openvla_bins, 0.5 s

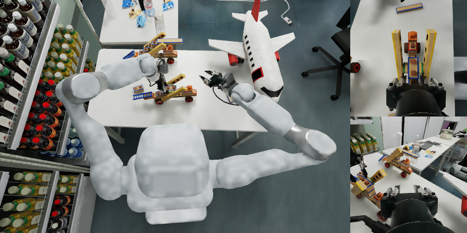R 158 -240 1127, -52 -46 72, 76 -64 14, 41. L -52 -162 1191, 28 29 92, 8 94 -32, 41. Camera 1216, -1 -32 -95

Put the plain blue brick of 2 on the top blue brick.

128 128 128 128 128 128 118 122 122 108 128 128 128 117
